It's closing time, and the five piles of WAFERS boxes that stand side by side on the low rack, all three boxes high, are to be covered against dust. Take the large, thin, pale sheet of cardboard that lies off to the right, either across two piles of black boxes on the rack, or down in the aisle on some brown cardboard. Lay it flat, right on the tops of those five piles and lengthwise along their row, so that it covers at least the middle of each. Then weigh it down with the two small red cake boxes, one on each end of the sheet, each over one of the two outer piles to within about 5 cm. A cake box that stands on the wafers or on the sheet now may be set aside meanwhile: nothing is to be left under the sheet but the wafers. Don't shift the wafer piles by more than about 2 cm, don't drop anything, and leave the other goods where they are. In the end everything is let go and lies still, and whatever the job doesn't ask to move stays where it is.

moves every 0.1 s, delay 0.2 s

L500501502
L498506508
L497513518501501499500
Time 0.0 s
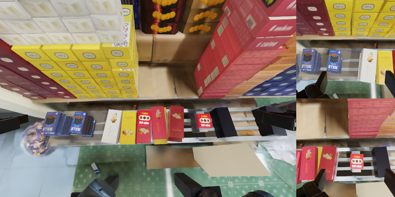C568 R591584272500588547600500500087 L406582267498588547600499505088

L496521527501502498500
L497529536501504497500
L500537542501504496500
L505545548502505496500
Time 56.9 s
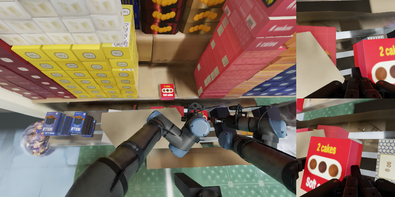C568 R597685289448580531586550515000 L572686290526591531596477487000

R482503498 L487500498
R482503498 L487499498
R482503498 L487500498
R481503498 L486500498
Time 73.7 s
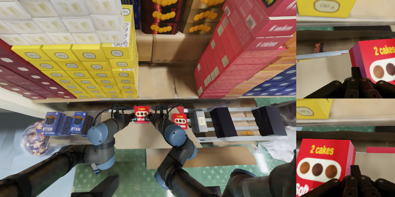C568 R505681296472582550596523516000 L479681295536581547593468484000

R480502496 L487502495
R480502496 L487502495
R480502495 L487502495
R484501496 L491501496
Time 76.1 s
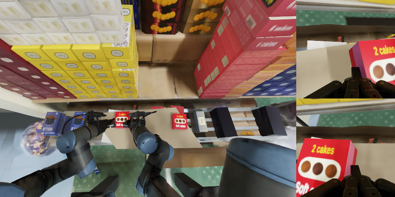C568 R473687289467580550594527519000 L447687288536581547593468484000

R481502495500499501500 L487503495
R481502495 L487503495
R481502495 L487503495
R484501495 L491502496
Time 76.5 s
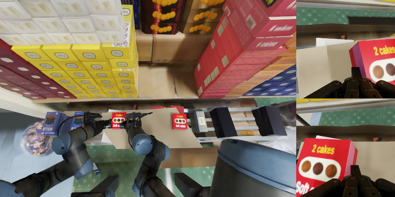C568 R468688288466580549594528519000 L442688287536581547593468484000

R484502495 L491502496
R484503495 L490503495
R481504495 L488504495
R482504495 L488504495
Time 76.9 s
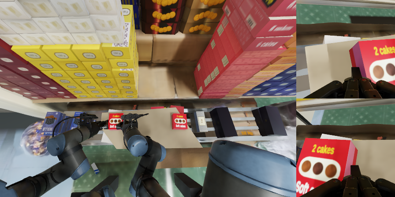C568 R463689286466580549594528519000 L437689285536581547593468484000

R486502496 L492503496
R487505496 L494506496
R488508496 L495509496
R488512496 L495513496
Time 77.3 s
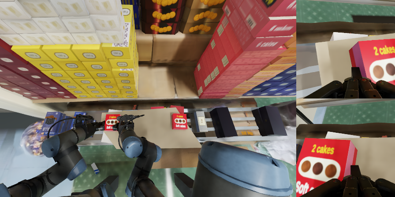C568 R459690285466580549594528519000 L433690284536581547593468484000

R491511496 L498513497
R493511497 L500513497
R493511497 L500513497
R495508498 L501509498
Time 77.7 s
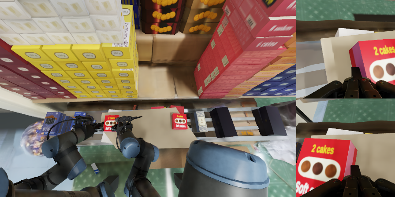C568 R456695284466580549594528519000 L430694284536581547593468484000

R496505498 L502506499
R501500499 L499501499
R505499499 L495501499
R508499499 L493500499
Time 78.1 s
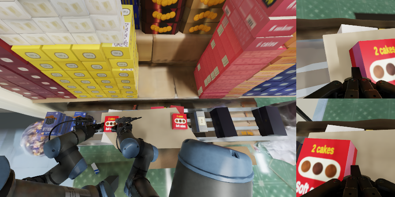C568 R456697284466580549594528519000 L429697283536581547593468484000

R509499500 L492500500
R508492499 L492491498
R509484497 L491484496
R514470492 L488469491
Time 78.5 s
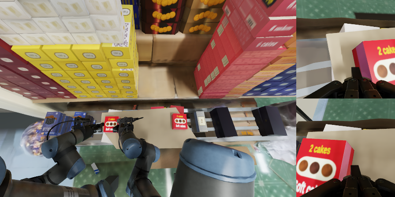C568 R458697284466580549594528520000 L427697283537580547593467484000

R518462488 L485462487
R519455484500500501514 L482455483501500500514
R518457483500500501513 L483457482500500500513
R516461484500500501540 L485461484500500501540
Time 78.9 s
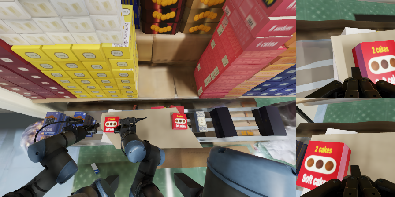C568 R463686281465580549594528520000 L423686279537580547593467483000

R514466487500500500530 L487465487500500501530
R512469489500500500540 L488468488500500500540
R512469489500500500540 L489468488500500500540
R510474490500500500540 L490473491500500500540
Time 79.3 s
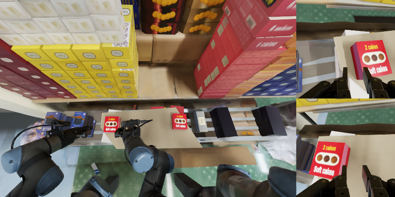C568 R468672275465580549594529520032 L417672274536580547593467483032

R509478492500500500536 L492478492501500501537
R505489496500500500524 L495489496500500500525
R503495498500500500511 L498495498500500500513
hold
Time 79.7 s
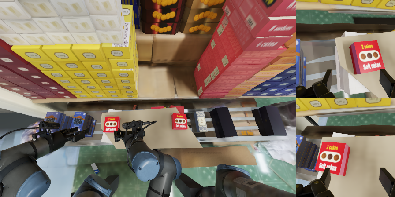C568 R472662272465580549594529520081 L414663270536580547593468483081

hold
hold
hold
hold
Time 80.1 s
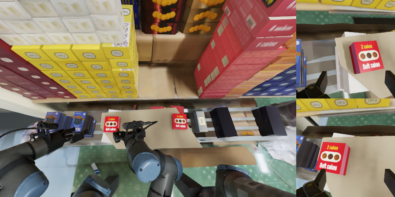C568 R472662272465580549594529520087 L414662270537580547593467483088

hold
hold
hold
hold
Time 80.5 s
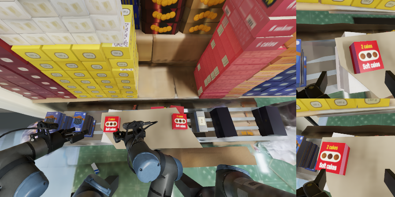C568 R472662272465580549594529520087 L414662270537580547593467483088

hold
hold
hold
hold
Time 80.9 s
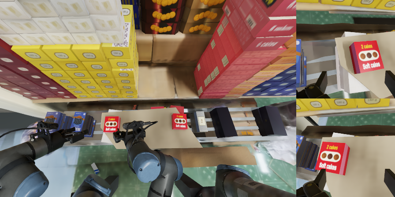C568 R472662272465580549594529520087 L414662270537580547593467483088

hold
hold
hold
hold
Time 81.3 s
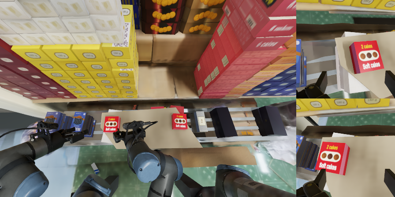C568 R472662272465580549594529520087 L414662270537580547593467483088

done
